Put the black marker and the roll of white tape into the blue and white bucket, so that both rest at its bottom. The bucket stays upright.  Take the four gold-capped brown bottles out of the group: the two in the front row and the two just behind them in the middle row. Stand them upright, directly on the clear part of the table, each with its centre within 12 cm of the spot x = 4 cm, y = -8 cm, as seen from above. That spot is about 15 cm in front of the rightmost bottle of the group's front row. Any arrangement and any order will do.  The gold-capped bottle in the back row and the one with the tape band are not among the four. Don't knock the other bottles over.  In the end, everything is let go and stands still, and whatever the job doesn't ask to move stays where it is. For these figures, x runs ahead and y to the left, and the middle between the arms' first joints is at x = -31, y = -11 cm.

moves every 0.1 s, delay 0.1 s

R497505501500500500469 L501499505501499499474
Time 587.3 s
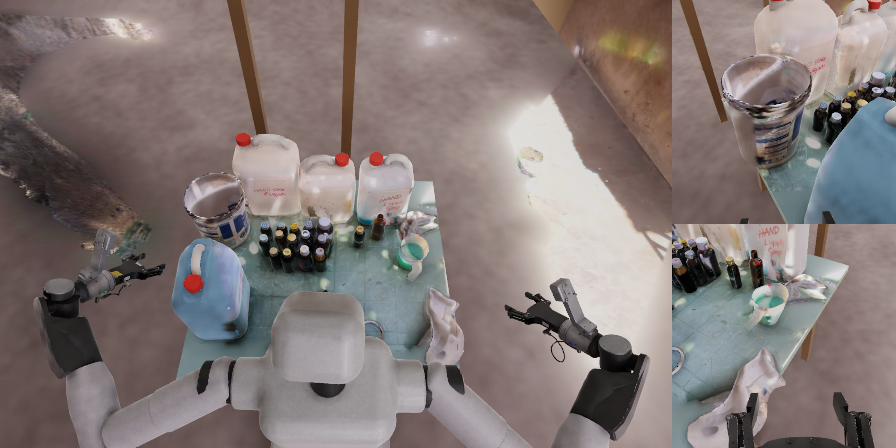C557 R628760355460559570588503548065e606727244 L367761389540560569587499451066e378739273

R493510502500499500469 L503498509502499498474
R491512502500499501481 L504498511502499498483
R494508501 L502498508e497492499
R494508501501499501500 L502498508502498498500e497490499
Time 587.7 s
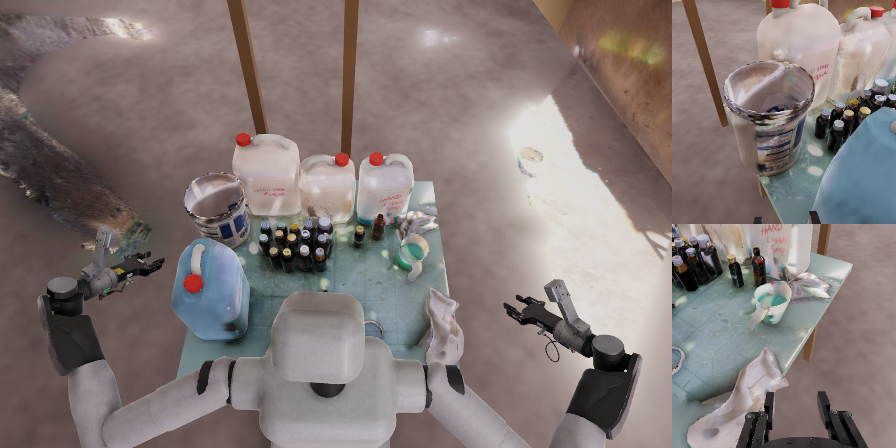C557 R626763355459558570587504548040e606728244 L369760392541557571588498452045e378739274

R492509502 L502500508501498498500
R490511502 L504500509501499498500
R490511502501499501500 L504498511502499498500
R490512502 L503497512502498498500
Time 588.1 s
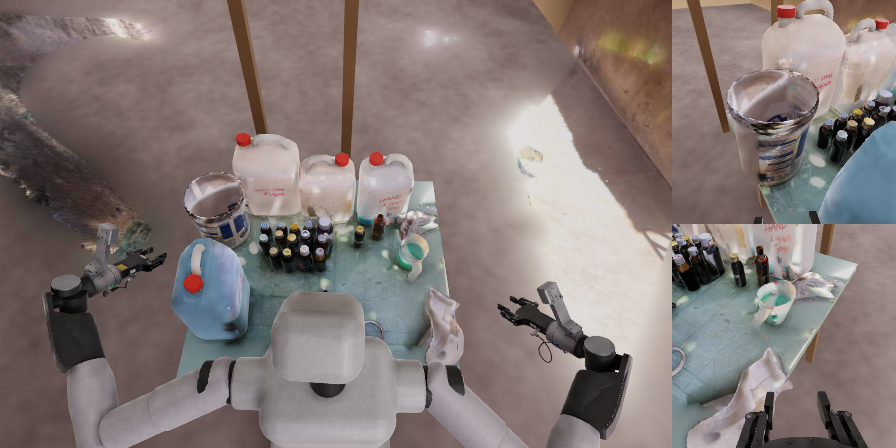C557 R622767356457557570587504550040e605729243 L370760396541554574589496454045e377737274

R490511502500499501500 L503497512502498498500
R492508502 L503498509
R493509502500499500500 L504498508502499498500
R491510502 L504497510502499497500
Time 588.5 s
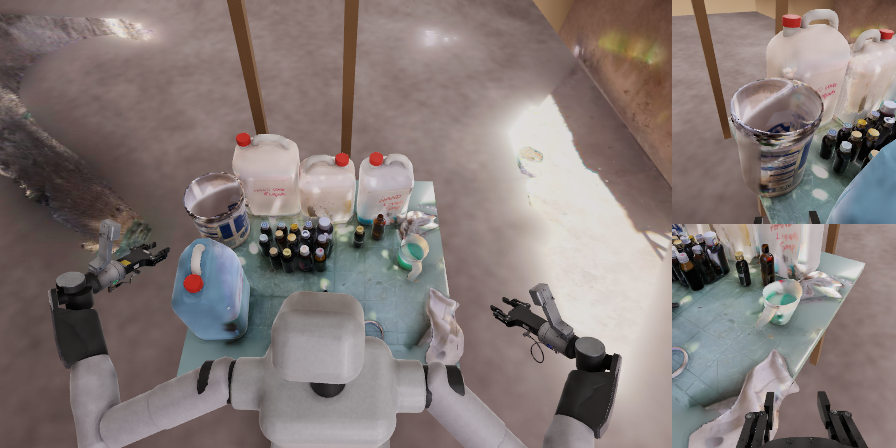C557 R619771357456557570586504551040e605730243 L371759400540551576590495456045e377738276

R490511502501499501500 L505497511502499498500e498498503
R490511502 L504496511502498498500
R490511502500499501500 L505498510502499498500
R490511502 L505498511502499498500
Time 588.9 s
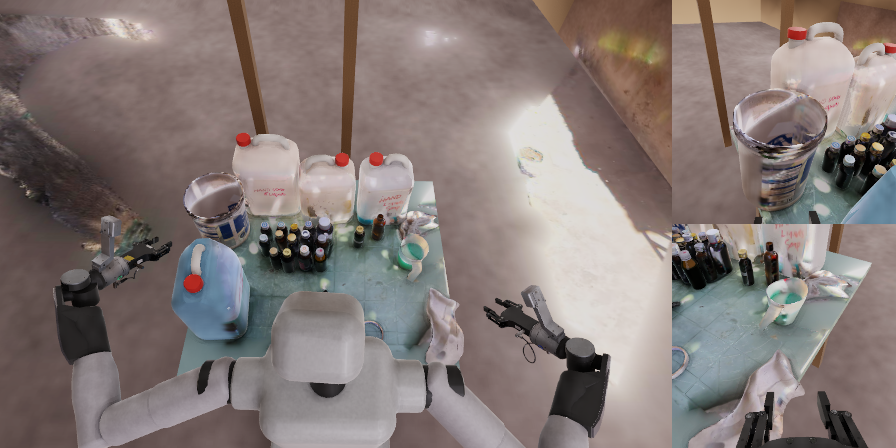C557 R615775358455556570585505552040e604732243 L373758404540548578590493458045e376738277

R493508502 L504497509
R492508502501499500500 L504497508501499499500
R491510503 L505497509502499498500
R489511503500498501500 L507497510502500498500
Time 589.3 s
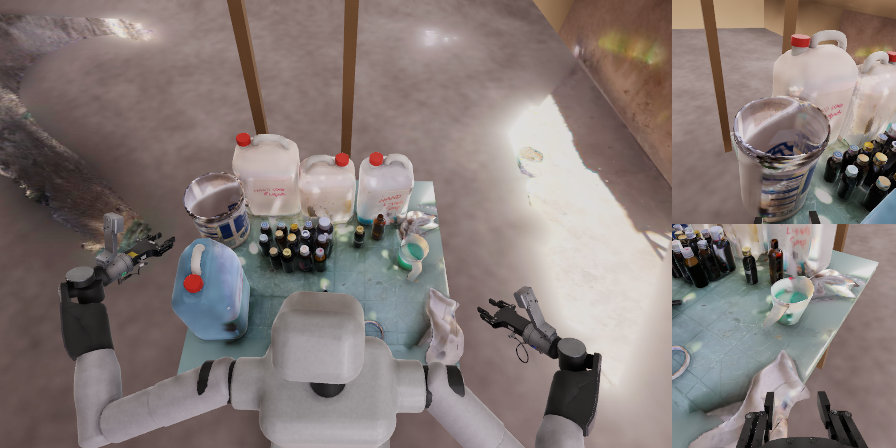C557 R612779359454555570585505552040e604732243 L374757408540545580591492459045e376738279

R489510502 L507496511502499498500
R490511503 L506496511
R490511503 L507497510501500498500
R492508502501499501500 L506497508
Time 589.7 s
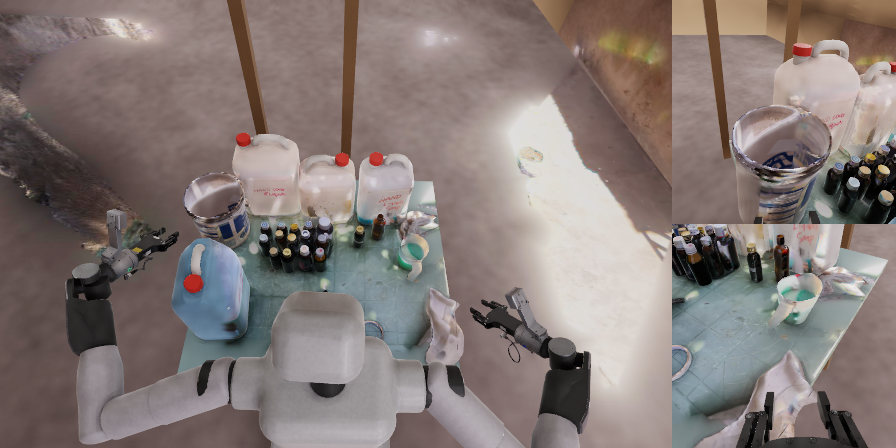C557 R608784360453555569584505554040e604733244 L377756412540542581591490460045e376738281

R492507502 L504497508501499498500
R491509502 L505496509
R489510502500499500500 L506496509502499498500
R489510503 L508496510
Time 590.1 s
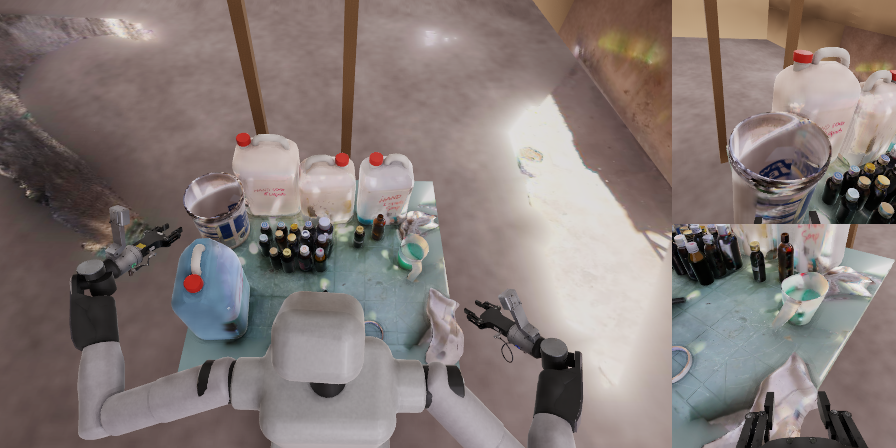C557 R604787361451554569584506555040e604734244 L379755415540540582591488461045e375738283

R489510503500498500500 L508497510501500498500
R488510503 L508495510501500498500
R492508503 L504496508
R491507503500499501500 L505497507501499499500
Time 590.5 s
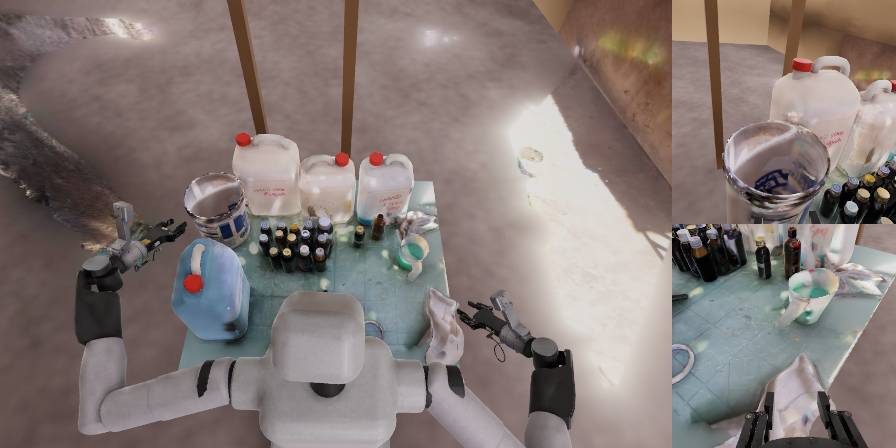C557 R601791362450554568583506556040e604735245 L382754419541538583591486461045e375737285

R490508503 L506496508
R489509503500498500500 L509495509502500499500
R488509504 L508495510
R488509504 L508496509501500498500
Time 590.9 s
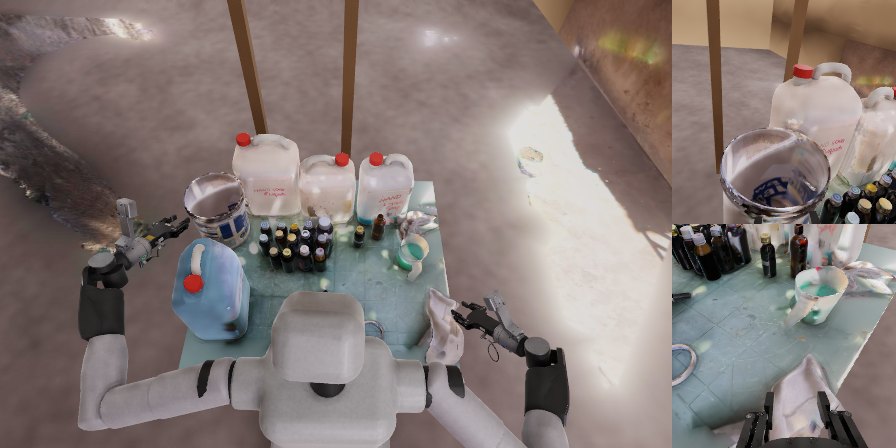C557 R597795364449554567582506557040e605736246 L384753422540536584592485462045e374737287

R487509503500498500500 L508495509
R491507503 L505496507
R491506503 L506495507501500499500
R490508503500499500500 L506495508
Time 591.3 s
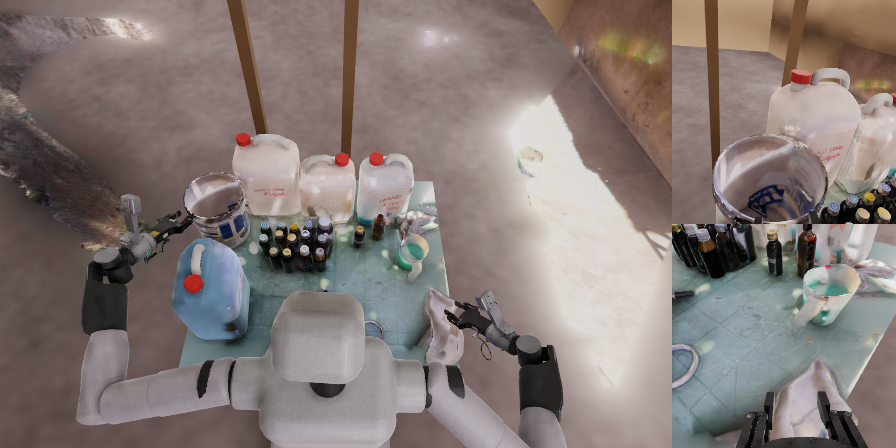C557 R592798365448554566581506558040e606737248 L387751425541535584591483463045e374735289

R488509503 L507495509
R488509504500498500500 L508494509501500499500
R488508504 L507494509
R488508504500498499500 L507495508501500499500
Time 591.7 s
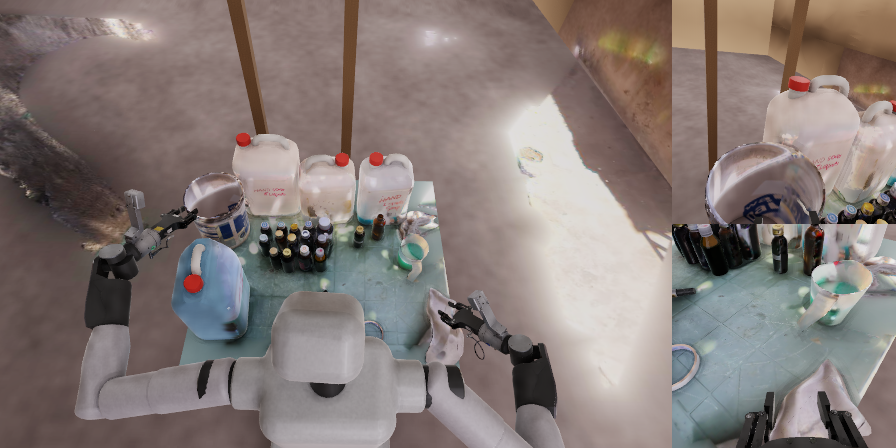C557 R588802366447554565580507560040e606738249 L390750428541534585591482463045e373734291

R491506503 L505495507
R490506503500498500500 L505496506
R489507503499498500500 L505495507500501499500
R488508504499498499500 L506494507
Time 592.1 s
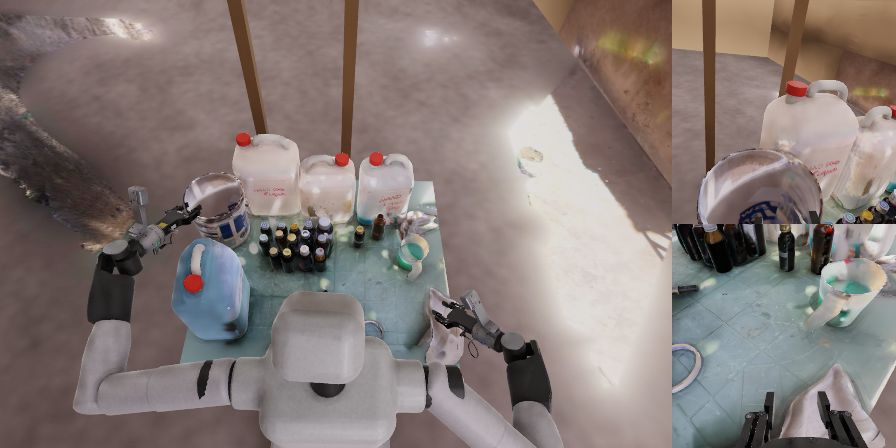C557 R584804367445555563578507562040e608739251 L393748431542533584590481462045e373732294

R488508504 L505494507
R487508504500497500500 L506494508
R487508503 L507494508501500499500
R492506503 L504494506
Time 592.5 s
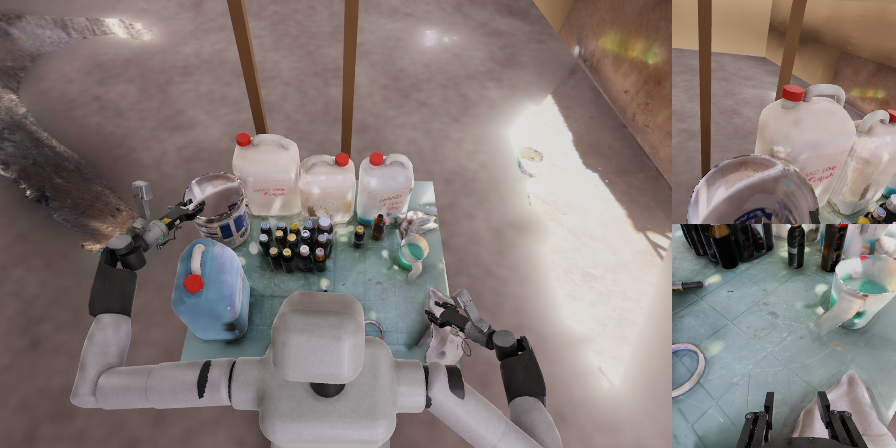C557 R580808369444555562577506564040e609740254 L396747434543533584590480462045e372730296

R491505503499498499500 L503495505
R488506504499497498500 L504495505
R487506504500497498500 L505494506500501500500
R486507503499497499500 L506494506
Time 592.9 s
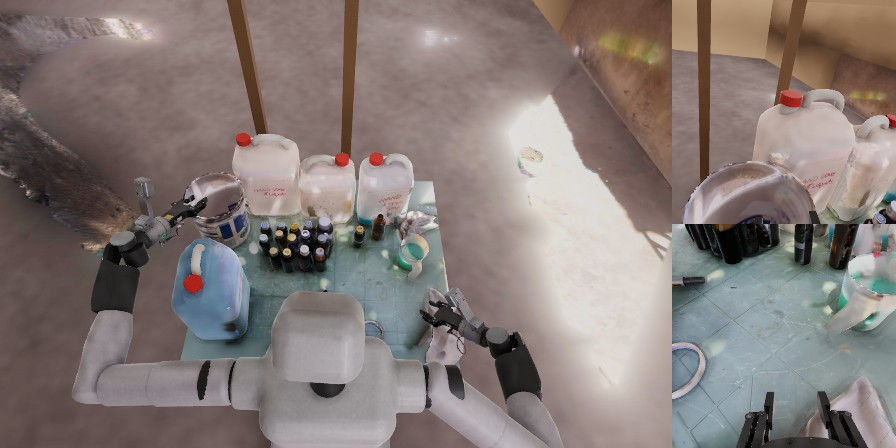C557 R576811370444557560575506566040e610741257 L398745435543532584590480461045e372730298

R487507503 L505494506
R487506504500498499500e501506507 L505494506
R490505503 L504495505
R489504503499497499500 L504495504500501500500
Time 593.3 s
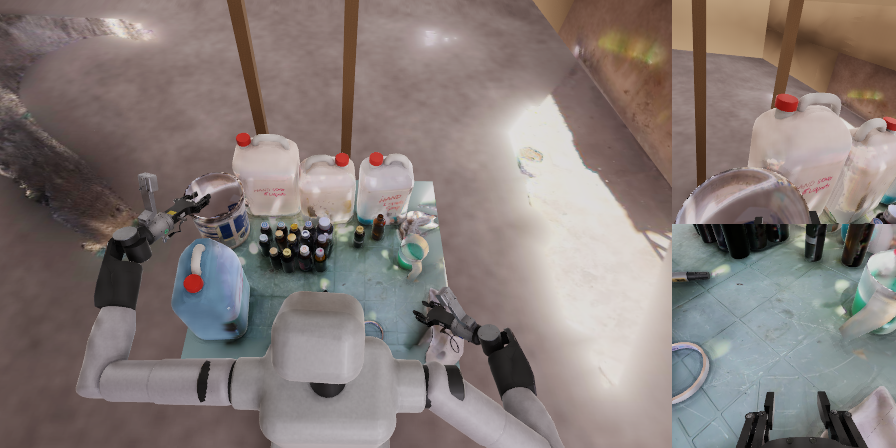C557 R571813371443558558574506568040e611742260 L400743437544532584590480461045e373731301

R488505503499497498500 L504496505
R487505504499497497500 L504494505
R486505503499496498500 L505494505500501499500
R486504504500496498500 L505495506
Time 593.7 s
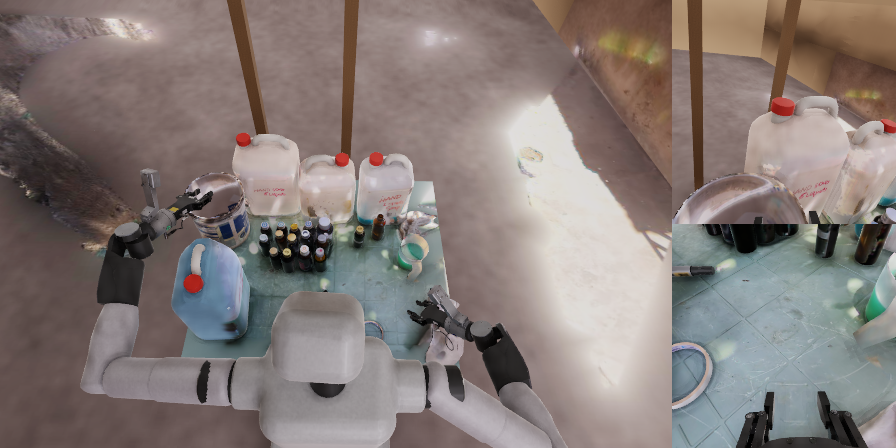C557 R566816372442561554570505571040e612743263 L402742439545533583589480460045e374733304

R487505504499497498500 L505494506500501500500
R489504502 L503495504
R489503503500497498500 L503494504
R487504502499496497500 L504495505500501500500
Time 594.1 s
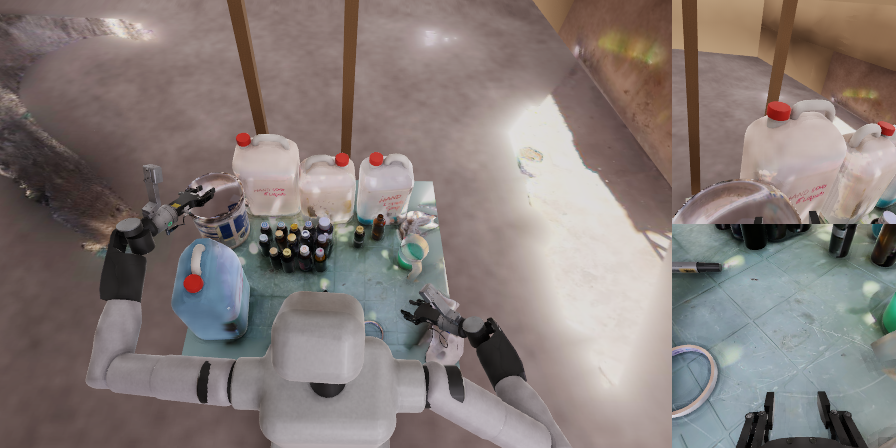C557 R561818373441563551568504573040e614744267 L403740441546533583589480459045e375734307

R485502503499495497500 L505494506500502500500
R485502503499495497500 L506494506
R486502503499495496500 L506493506499501500500
R488502503499496497500 L505495505
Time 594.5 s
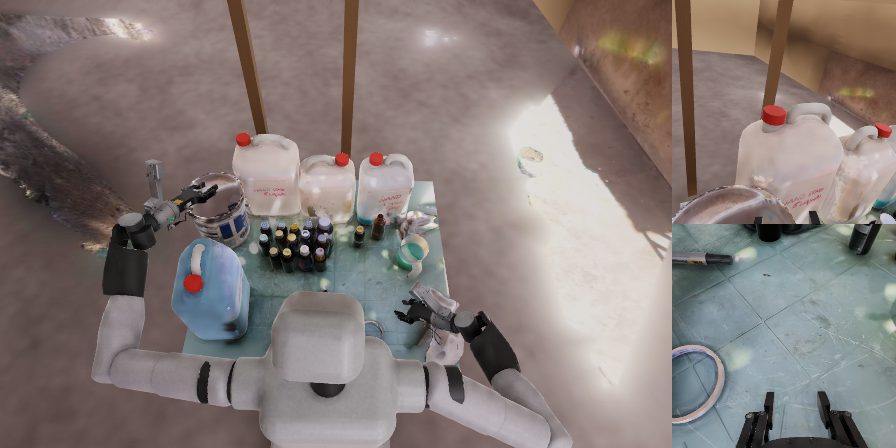C557 R556820374441567545563503577040e615745272 L406739443547535581588480457045e376735310

R487501503500496497500 L505492505500502501500
R486501502499495496500 L506493506
R484500502499494495500 L507491507500502501500
R485499502499494495500 L507492507499502501500
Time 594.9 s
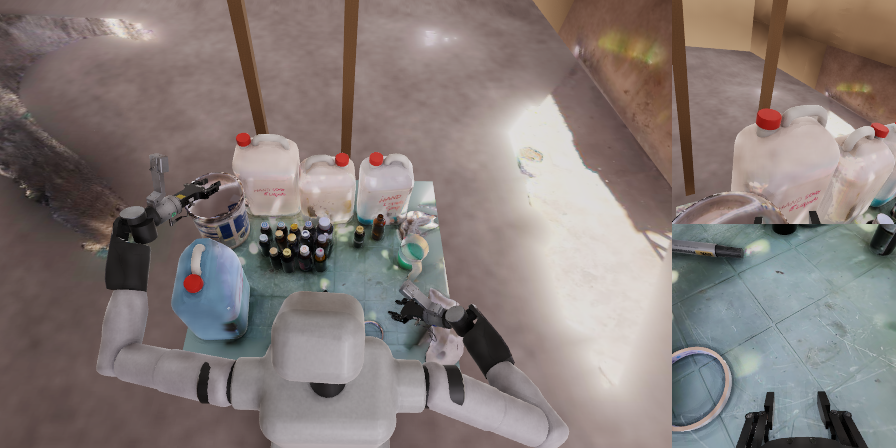C557 R550821374443572540558501581040e615747276 L408737445549536580587481455045e377736314

R489499502499496498500 L505493505
R489498502499495497500 L506491505499502500500
R487500500499494495500 L507492506498503501500
R484498501499493495500 L509489508499503502500
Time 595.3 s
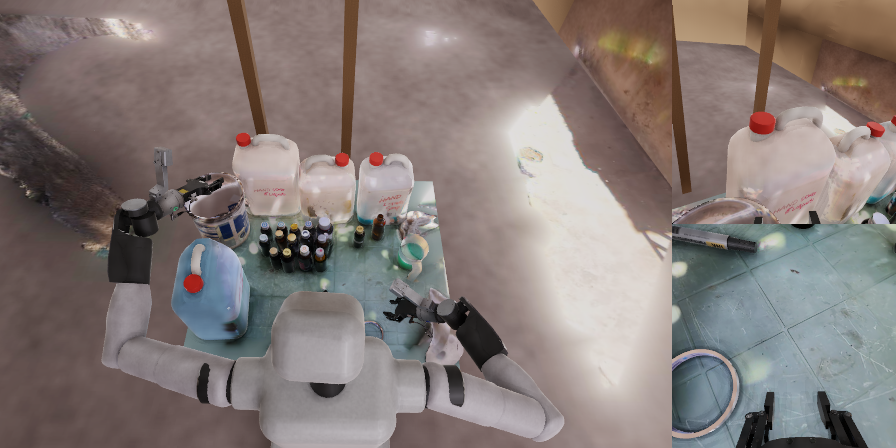C557 R545821374445577533551500586040e615749282 L412734447551539577586482452045e379735319

R487498500499494496500 L507491506
R487496501500494495500 L507490505499502501500
R486498499499493494500 L507490506497503502500
R483496499499492494500 L509487507498504502500
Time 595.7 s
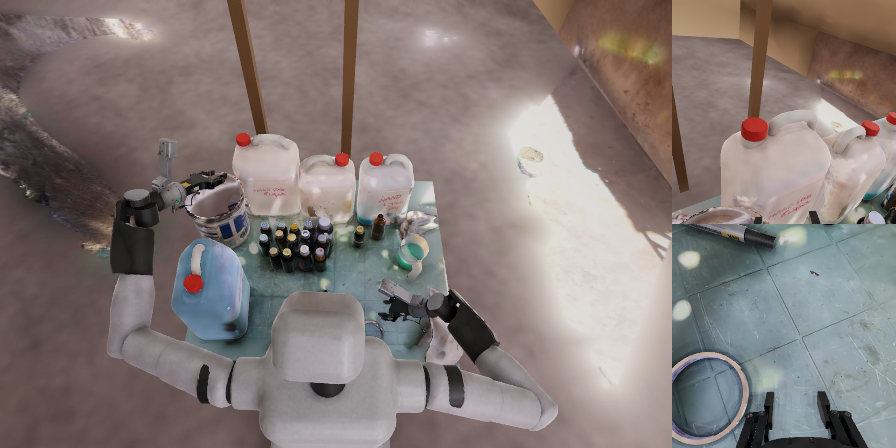C557 R541822373448581527544498590040e614751287 L414732449552543574585483450045e380733324

R484496499499492493500 L510486505498504502500
R484495499499491493500 L510487503497504503500
R486495500499492495500 L508487503497503502500
R487495499499492494500 L507487502497503502500
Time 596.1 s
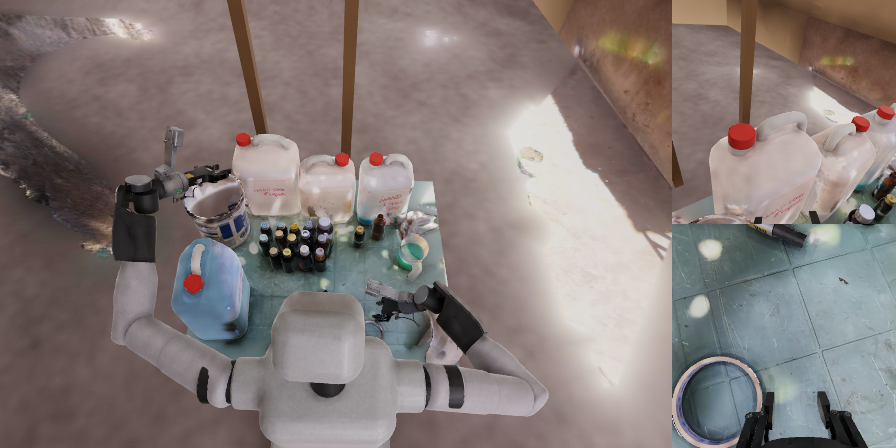C557 R535821372454587519533497594040e613753295 L418727450555547569583483446045e382729330

R488496497499491492500 L507487500496504503500e502479510
R488495498500493494500 L506488499497503503500e500480507
R490495498500494495500 L504488497497502503500
R491496496500492494500 L504488494496503503500
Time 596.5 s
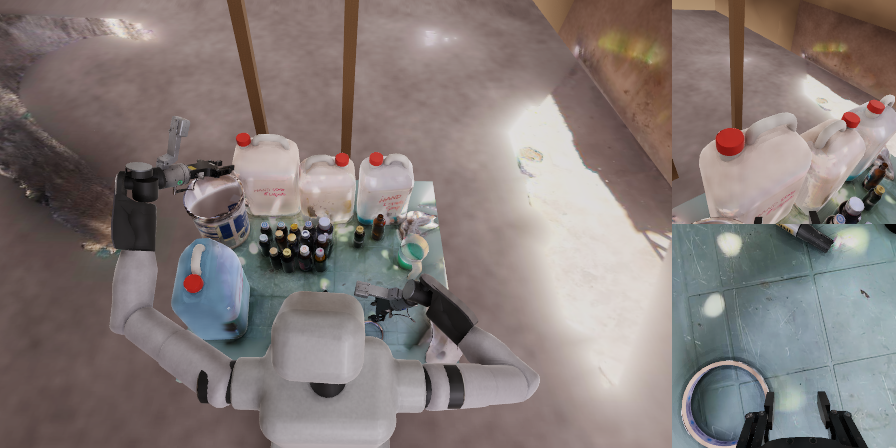C557 R532820370462592512523496597040e611754303 L421724449556554563581484443045e383722334

R491496496500492494500 L505486494496503503500
R493496497500493495500 L504487492496502502500
R494497497500494495500 L504489490496502502500
R495498497500494495500 L502490489497502502500
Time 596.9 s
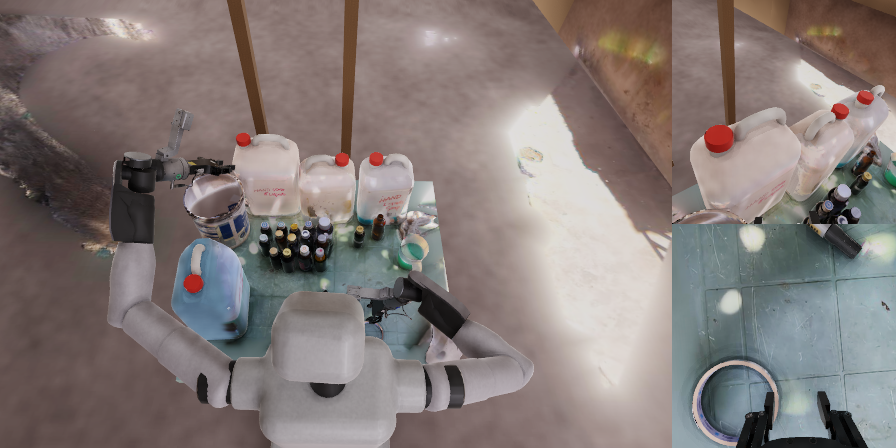C557 R530819369469595508513496599040e609754309 L423720445556560557579483441045e384717335

R494497496500494495500 L501489489497502502500
R496498498500496497500 L500492493e497484496
R496498498500496497500 L500493492499501501500e496486493
R498499497500495496500e500489516 L495495489498501501500
